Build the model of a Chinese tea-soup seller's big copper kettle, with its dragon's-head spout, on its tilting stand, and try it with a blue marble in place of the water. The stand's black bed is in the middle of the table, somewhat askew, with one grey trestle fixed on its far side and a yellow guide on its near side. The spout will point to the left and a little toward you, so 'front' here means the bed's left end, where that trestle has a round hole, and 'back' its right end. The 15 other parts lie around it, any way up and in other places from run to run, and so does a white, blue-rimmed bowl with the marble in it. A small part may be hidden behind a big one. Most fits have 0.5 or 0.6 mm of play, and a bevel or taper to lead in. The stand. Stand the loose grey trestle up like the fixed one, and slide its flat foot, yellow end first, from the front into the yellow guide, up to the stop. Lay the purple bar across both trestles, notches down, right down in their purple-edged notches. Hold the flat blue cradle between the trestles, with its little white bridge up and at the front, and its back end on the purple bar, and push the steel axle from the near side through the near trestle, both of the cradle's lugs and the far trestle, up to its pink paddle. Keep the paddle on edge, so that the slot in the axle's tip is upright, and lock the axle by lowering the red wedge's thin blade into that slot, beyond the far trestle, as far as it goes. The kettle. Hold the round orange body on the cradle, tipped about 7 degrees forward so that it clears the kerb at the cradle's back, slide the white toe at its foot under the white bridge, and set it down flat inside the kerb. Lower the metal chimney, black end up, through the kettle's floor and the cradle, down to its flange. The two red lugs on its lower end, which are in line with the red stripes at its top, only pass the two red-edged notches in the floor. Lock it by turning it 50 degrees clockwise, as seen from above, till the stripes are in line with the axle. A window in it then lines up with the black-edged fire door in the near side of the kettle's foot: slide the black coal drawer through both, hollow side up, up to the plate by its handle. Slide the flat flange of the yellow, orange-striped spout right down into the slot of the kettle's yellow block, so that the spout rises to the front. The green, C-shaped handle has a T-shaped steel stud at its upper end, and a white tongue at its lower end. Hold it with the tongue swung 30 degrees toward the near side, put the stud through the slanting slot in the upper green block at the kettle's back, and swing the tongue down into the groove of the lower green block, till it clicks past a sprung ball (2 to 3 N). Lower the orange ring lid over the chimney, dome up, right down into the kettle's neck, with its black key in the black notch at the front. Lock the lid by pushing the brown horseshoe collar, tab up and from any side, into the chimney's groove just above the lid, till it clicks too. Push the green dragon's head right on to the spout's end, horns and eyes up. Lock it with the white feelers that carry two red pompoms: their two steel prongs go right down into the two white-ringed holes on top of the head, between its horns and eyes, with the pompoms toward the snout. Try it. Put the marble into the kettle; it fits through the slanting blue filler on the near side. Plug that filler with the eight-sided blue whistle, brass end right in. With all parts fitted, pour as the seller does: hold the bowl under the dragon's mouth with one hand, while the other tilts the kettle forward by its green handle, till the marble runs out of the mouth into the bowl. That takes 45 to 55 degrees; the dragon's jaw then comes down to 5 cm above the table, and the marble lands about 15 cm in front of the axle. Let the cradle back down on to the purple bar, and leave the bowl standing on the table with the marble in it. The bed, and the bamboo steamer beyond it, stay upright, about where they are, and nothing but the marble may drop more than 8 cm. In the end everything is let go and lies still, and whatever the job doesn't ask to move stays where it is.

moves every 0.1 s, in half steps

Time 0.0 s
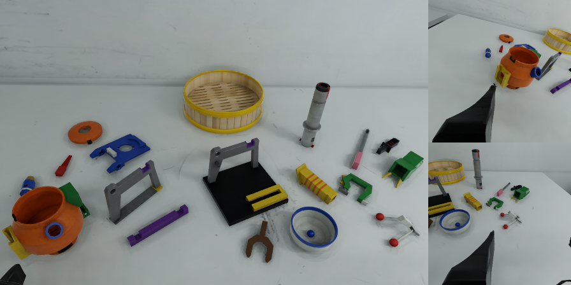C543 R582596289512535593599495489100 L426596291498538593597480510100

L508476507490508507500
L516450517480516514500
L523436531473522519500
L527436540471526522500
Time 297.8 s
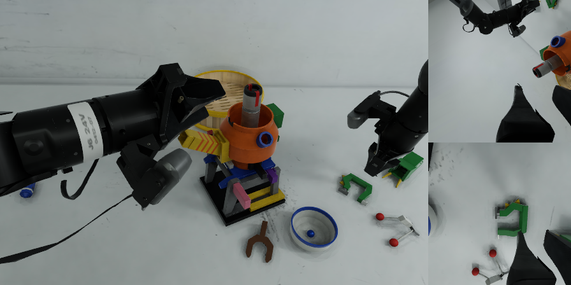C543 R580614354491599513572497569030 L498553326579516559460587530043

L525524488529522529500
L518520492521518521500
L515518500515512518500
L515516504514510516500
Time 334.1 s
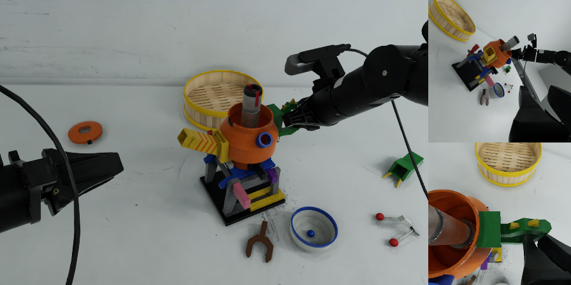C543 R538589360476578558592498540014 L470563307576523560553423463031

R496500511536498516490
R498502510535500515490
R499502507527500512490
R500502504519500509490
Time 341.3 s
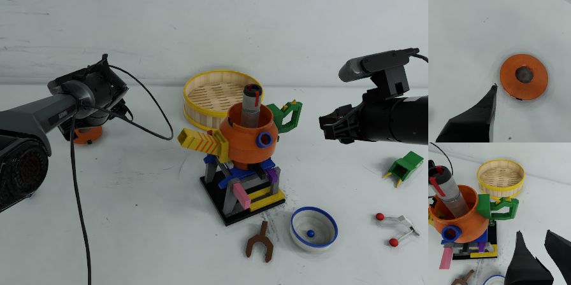C543 R547579349470559575593500538033 L424618392456576547572499570097

L480534518
L481528515
L482524515
L483524516
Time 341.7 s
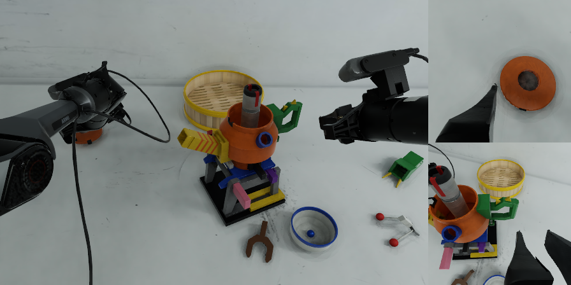C543 R547579349470559575593500538033 L422622395455576547572499570097

L484524514
L485522511
L488516508
L488518508
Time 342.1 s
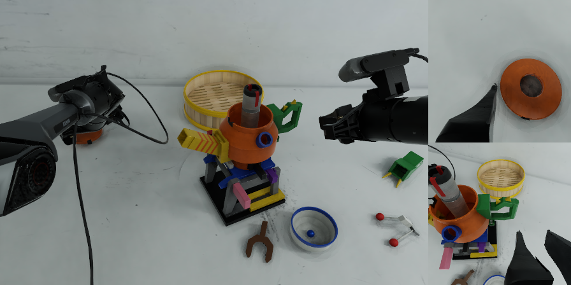C543 R547579349470559575593500538033 L421624396455576547572500570097

L489520509
L489520509
L492516506
L493512503
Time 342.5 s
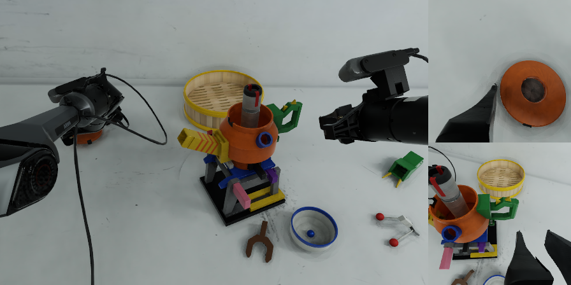C543 R547579349470559575593500538033 L420625397455576547572500569097

L495510502
L496510500
L496508500
L497506499
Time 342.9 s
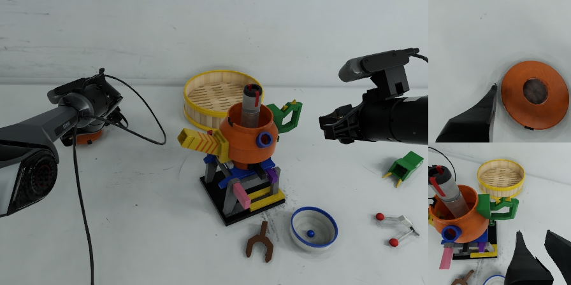C543 R547579349470559575593500538033 L419626397455577546572500570097

hold
hold
hold
hold
L502500499500500500473
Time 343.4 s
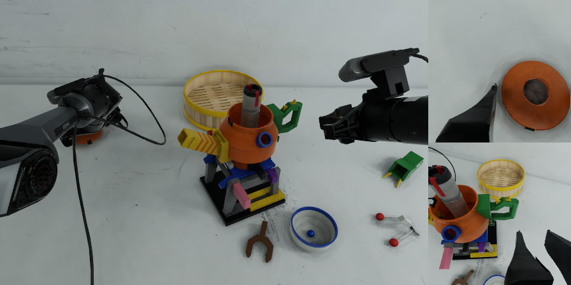C543 R547579349470559575593500538033 L419626397455577546572500570097

L503500501500500500473
L504476498500500500486
L506454495500500500489
L506434493500500500489
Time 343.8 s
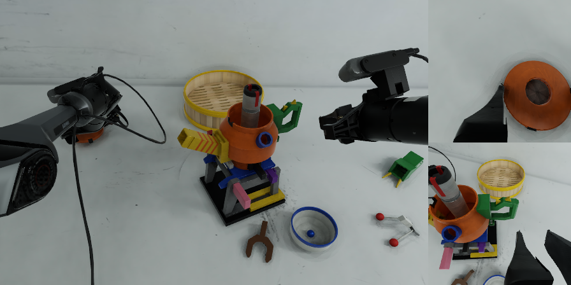C543 R547579349470559575593500538033 L419625397456577546572500569082

L505416491501498502489
L502432495
L502456495
L505478496
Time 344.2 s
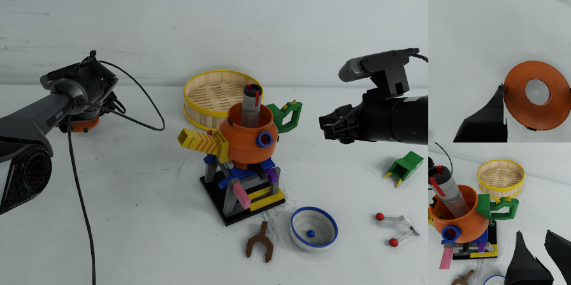C543 R547579349470559575593500538033 L419617397455577546572500570082

L507486497
L507484497
L505484498
L505486498
L504488500
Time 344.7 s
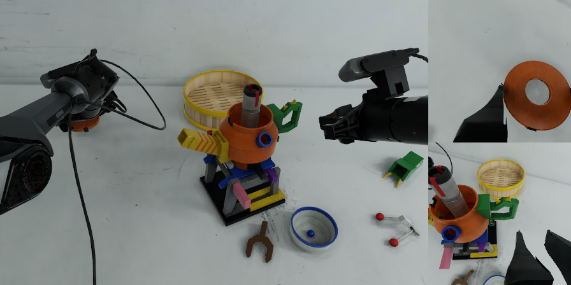C543 R547579349470559575593500538033 L419616396455577546571500570082

L503492501
hold
hold
hold
L539476498497516497490
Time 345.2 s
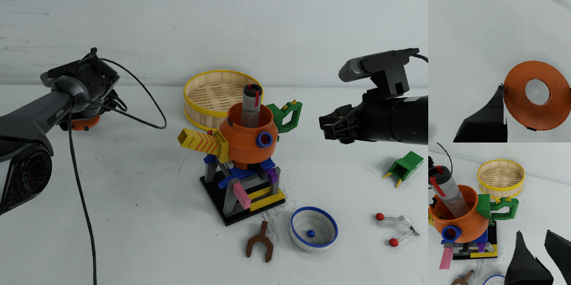C543 R547579349470559575593500538033 L420615396455577546571500570081

L581454494494532496490
L610430490493542494490
L620420485495546494490
L614416479498546495490
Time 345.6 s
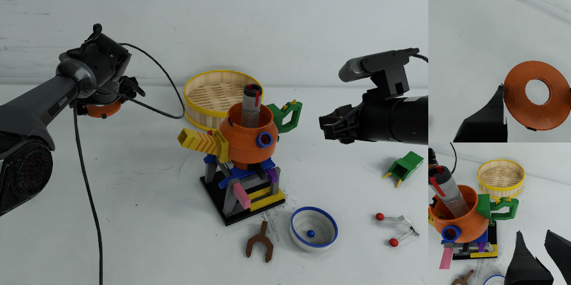C543 R547579349470559575593500538033 L437603395469579552586499552081

L606412476500546496490
L599410470501546497490
L598414464501546497490
L596416460503546497490
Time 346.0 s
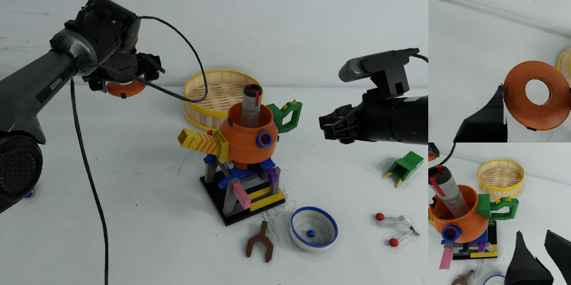C543 R547579349470559575593500538033 L452588391484579559595497531081

L596414456504546498490
L595416452505548498490
L595418448505548498490
L591422445508550498490
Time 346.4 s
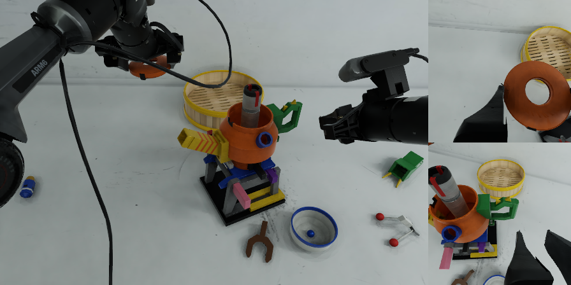C543 R547579349470559575593500538033 L470571383504577564600494501081

L590428441506550499490
L582442445507546501490
L573456449505540502490
L561468459504534500490
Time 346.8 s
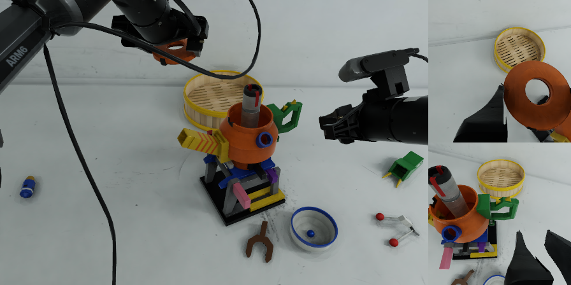C543 R547579349470559575593500538033 L483559374520574564597495475081

L560476457503534501490
L562478454503536501490
L554484460501532502490
L560488457502534504490
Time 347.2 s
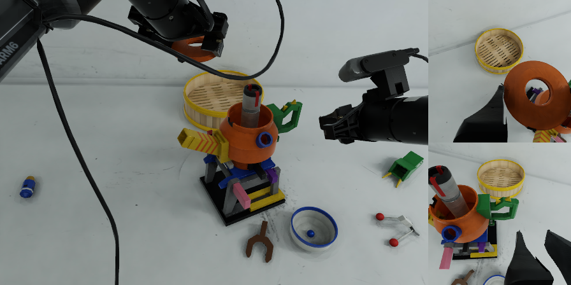C543 R547579349470559575593500538033 L492555367531573560590497457081

L565494455502538504490
L554494464503530501490
L556500463503532501490
L557506465501532502490
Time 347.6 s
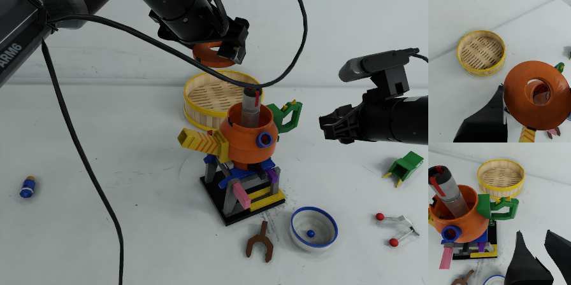C543 R547579349470559575593500538033 L500554361539573555582499443081

L555512466499530503490
L548520471497526503490
L541524479496522502490
L534526487496518502490
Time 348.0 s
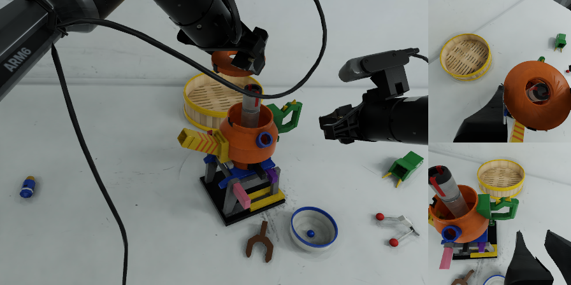C543 R547579349470559575593500538033 L507555356546574549572500431081

L529526491496514502490
L525526493496510502490
L523524494496510502490
L523522494498508501490
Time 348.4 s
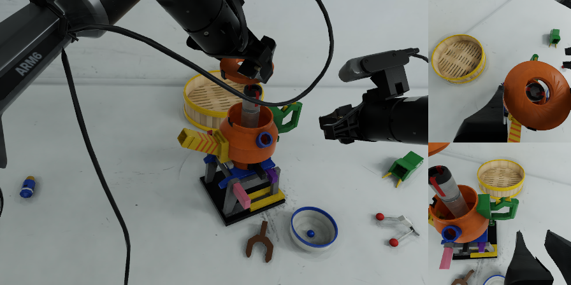C543 R547579349470559575593500538033 L511557354549575545567501426081

L522522494496508502490
L522522494496508500490
L517520499496506500490
L512516501
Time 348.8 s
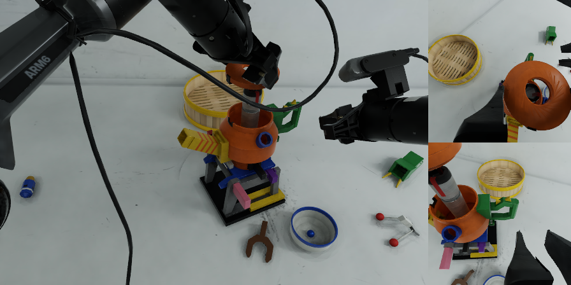C543 R547579349470559575593500538033 L513558352550576542565500424081

L510514502
L508512503
L508512503
L508512503
L508510503
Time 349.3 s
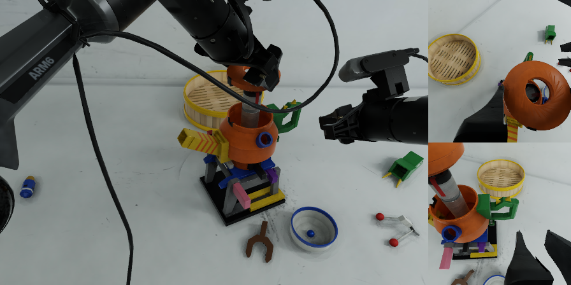C543 R547579349470559575593500538033 L513559352550576541564500423081

L505506502
L503502503
hold
hold
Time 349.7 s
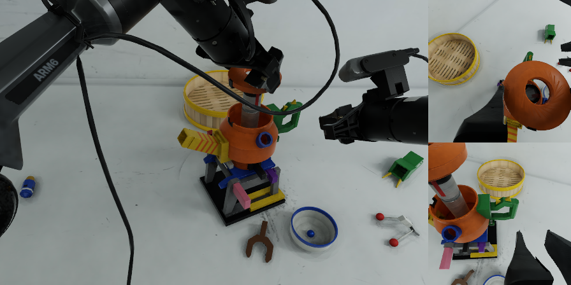C543 R547579349470559575593500538033 L514560352550576541564499423081

hold
hold
hold
hold
L498508501
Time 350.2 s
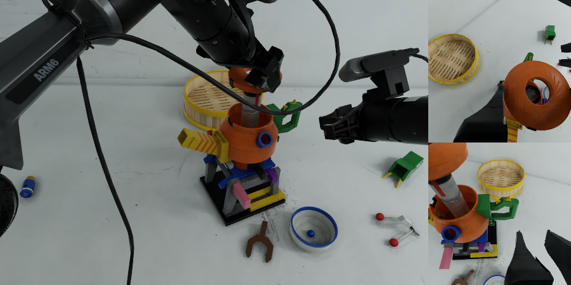C543 R547579349470559575593500538033 L514560353550576541564499423081

L498514501
L498518501
L497514499
L495510498501502497490
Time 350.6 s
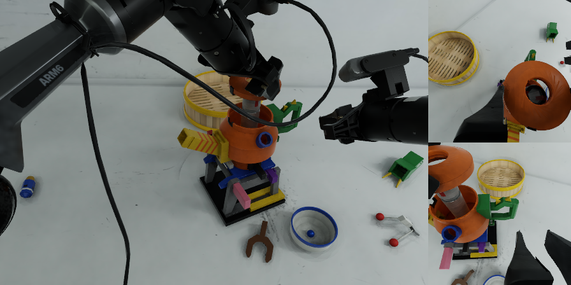C543 R547579349470559575593500538033 L514564353550577540564499423081

L494508496
L495504498
L493498499
L491494500
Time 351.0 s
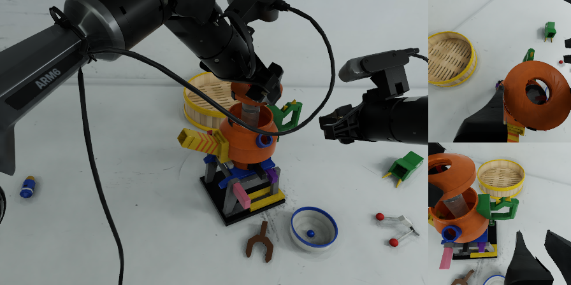C543 R547579349470559575593500538033 L515565353551576540563499422081

L491494500
L491494500
L493494499
L493496499
L496498500
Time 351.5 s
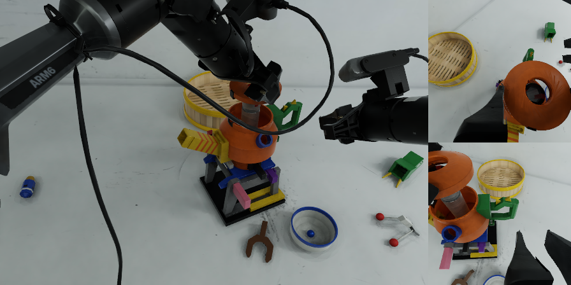C543 R547579349470559575593500538033 L514565352551576540563499422081

hold
hold
hold
L498500501
L496498502500498500490
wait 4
L500504500
L500506500
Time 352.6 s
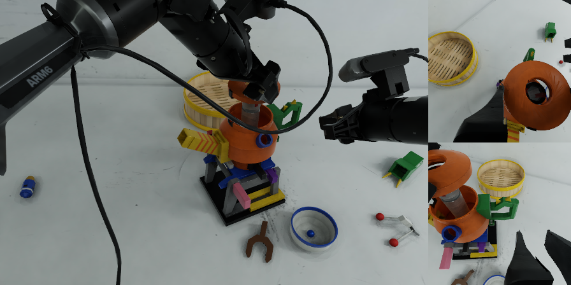C543 R547579349470559575593500538033 L514565352551576541563499422081

L500510500
L500510500
L500510500
L503508501
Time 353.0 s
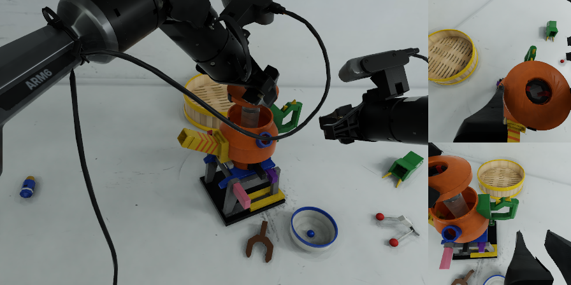C543 R547579349470559575593500538033 L514566352551576541564499423081

L503508501
L503510501
L502508499
hold
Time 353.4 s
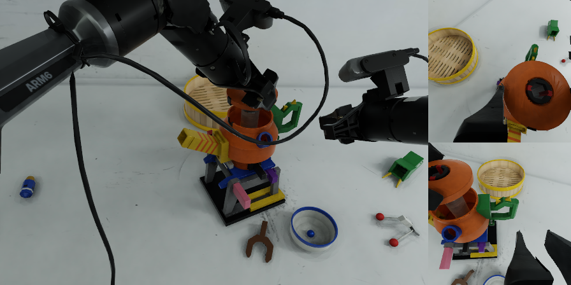C543 R547579349470559575593500538033 L513568352551576541564499423081

hold
hold
hold
L503508501500500500507
L501518502
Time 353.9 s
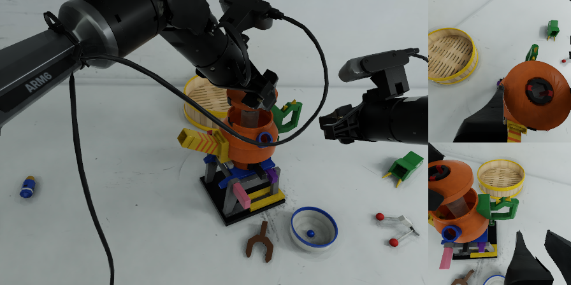C543 R547579349470559575593500538033 L513568352551576541564499423082

L501524502
L501526502
L501516502
L501512502
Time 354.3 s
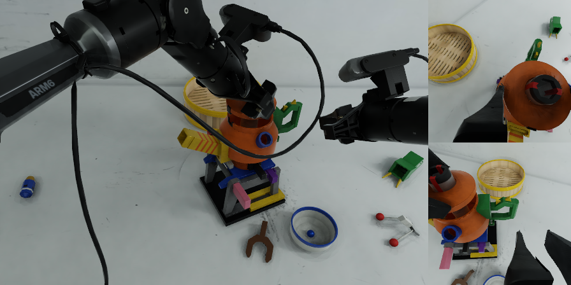C543 R547579349470559575593500538033 L514572352551576541564498423082

L503512501
L503516501
L501514502
L501512502
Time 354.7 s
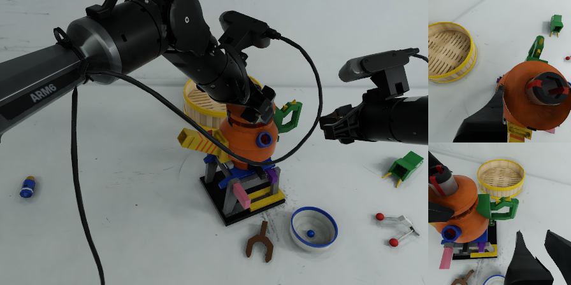C543 R547579349470559575593500538033 L514574352551576541564498423082

L501510502
L501510502
L501506502
hold
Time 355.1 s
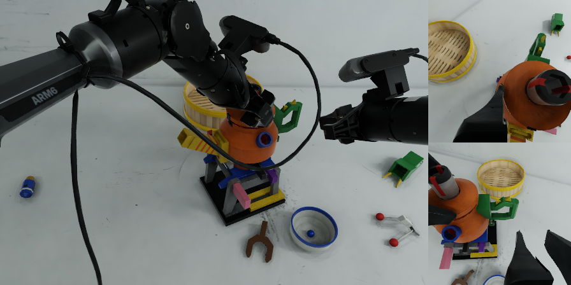C543 R547579349470559575593500538033 L514576352551576541564498423082

hold
hold
L500504500
L501506502
L501508502
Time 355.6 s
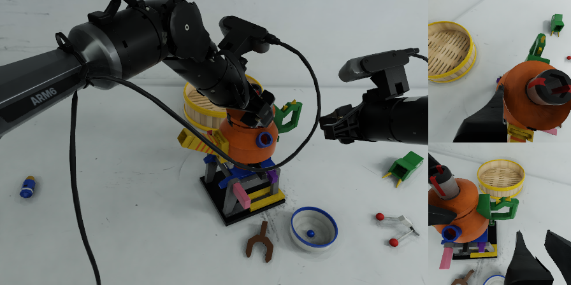C543 R547579349470559575593500538033 L514576352551576541564498423082

L501510502
L501510502
L500508500
L500508500
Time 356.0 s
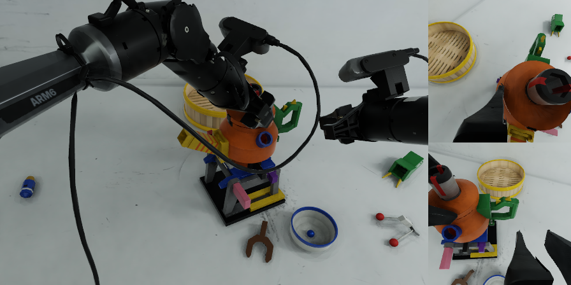C543 R547579349470559575593500538033 L514576353551575541564499423082

L500508500
L500508500
L500508500
L500506500
L500506500
L500506500
L498506501
L500504500
L500504500
L500504500
L500504500
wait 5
L498502501498508501500
L499502503500516500500
L502500499500506500500
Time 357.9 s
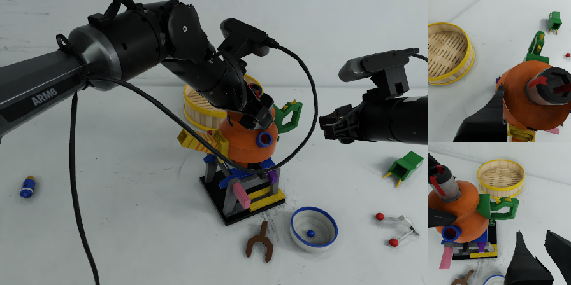C543 R547579349470559575593500538033 L514577352553576539561499421082

L502498499500492500500
L503498501500482500500
L501498502500476500500
L498498501499490498500
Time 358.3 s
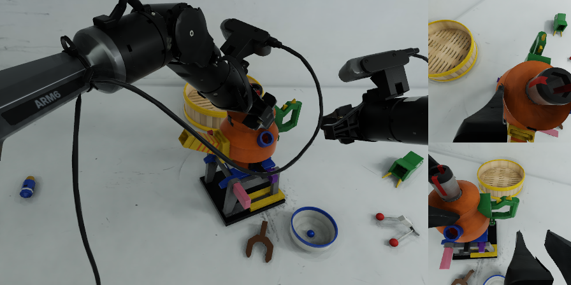C543 R547579349470559575593500538033 L514577353549576543566500425082

L498500501499504498500
L499500498499508498500
L501498497499506498500
hold
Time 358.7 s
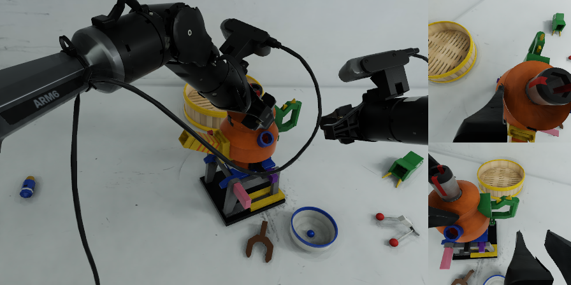C543 R547579349470559575593500538033 L514577353551576542564499423082

hold
hold
R487500477498488492500 L501500497497502499519
R476500456496476482500 L501500497498500501519
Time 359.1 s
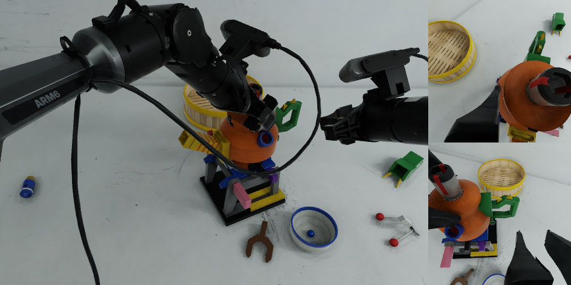C543 R547578347469560574592498540033 L514578353551576541564499423094

R464510446495466474500 L501498497500500500510
R458520447493462470500 L499492498
R456530452493460470528 L491480495
R458532456495460469528 L484470490
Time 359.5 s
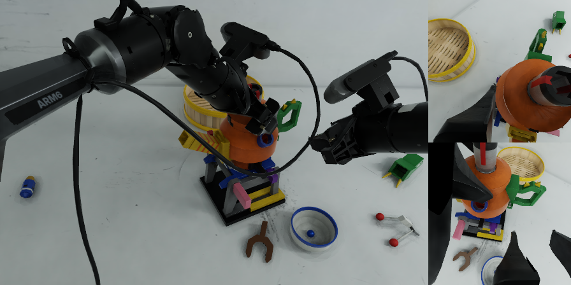C543 R541581339465567565581486557053 L514578352551576541564499423099

R460534457497460469515 L476460480
R461534458497460469500 L469454477
R464536459497460469500 L468452473
R465536461497460469500 L468454473
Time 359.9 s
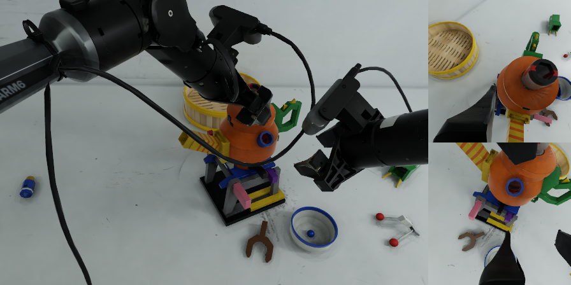C543 R536585333463573557563475573061 L509571349551576541564499423099

R467538462497460469500 L473462475488492492500
R469542461495460469500 L477470478477484484500
R470544463495460469500 L481474478470476478500
R473544464495458469500 L486468478470474474500
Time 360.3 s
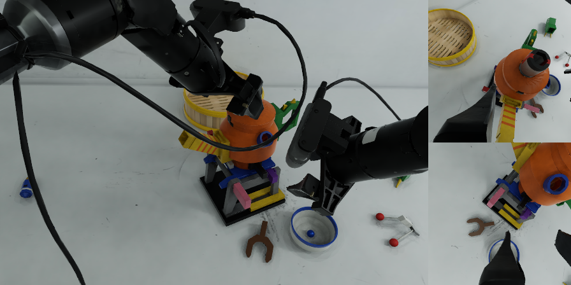C543 R531590327464580549542467585061 L505567346553577537570485430099

R475544465497458469500 L487466477470474474500
R476542467497458469500 L487468475470474472500
R476540467497458469500 L487472475468474473500
R479540468497458470500 L487476475466474474500
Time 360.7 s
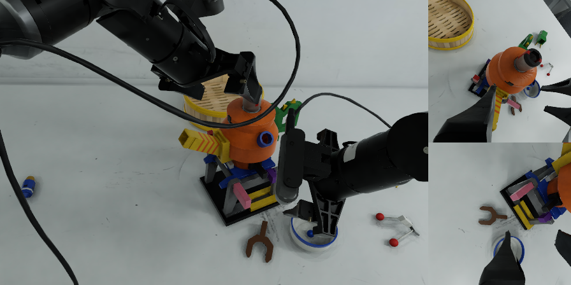C543 R528595322468586540516463592061 L503563343558574533576464446099

R480536470497458470500 L486478474467474476500
R480534472498458472500 L488480473467476476500
R481534473499458470500 L488480473467476476500
R482532475500458471500 L488480473464476475500
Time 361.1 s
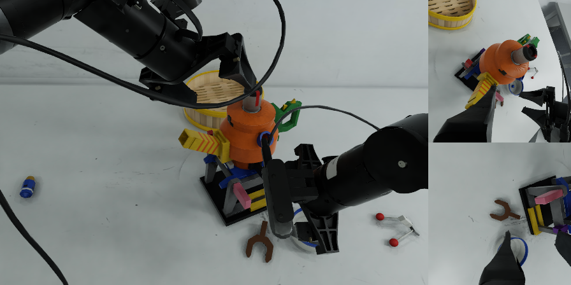C543 R525600317473590533489463592061 L501560340564572528576446465099

R485530476500458471500 L488482473464476475500
R485530476500458471500 L488482473464476475500
R486530478500458471500 L490480474465476476500
R488530479500458471500 L490480474467476476500
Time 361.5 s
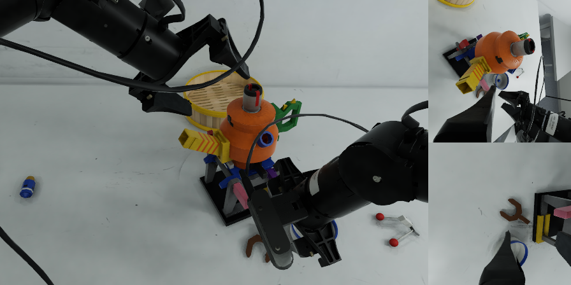C543 R524604313480594529463465586061 L499557336569568524571431488099

R488528479500458471500 L490480474467476476500
R489526481500458471500 L488480475464478475500
R488526483500458471500 L489480476464478475500
R489526485500458471500 L491480476464478475500
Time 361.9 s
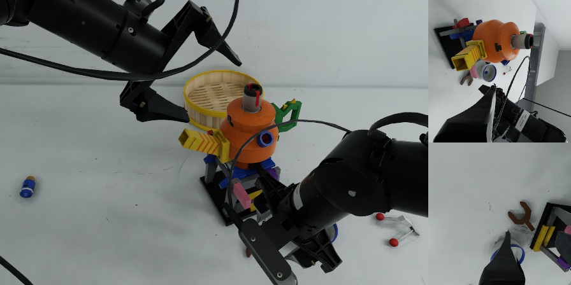C543 R522607311486595527443471577061 L497555334574563522563423509099

R489526485500458471500 L491480476464478475500
R490524487499456470500 L491478476464478475500
R491524491499456470500 L491476476464480475500
R492524493500456471500 L491476476464480475500
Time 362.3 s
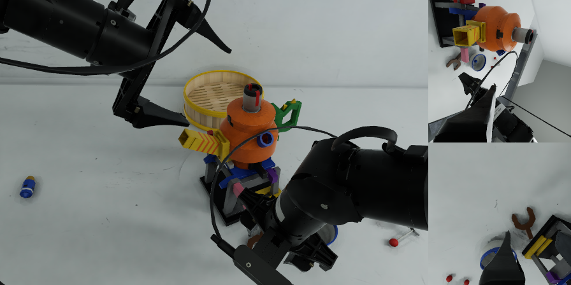C543 R521610309494597525423479561061 L495552331580556521549419532099

R492522497500458471500 L489476476464480475500
R489522501500458471500 L489474476464480475500
R490518511501462473500 L493476479468484477500
R493516519500468476500 L494478481473488479500
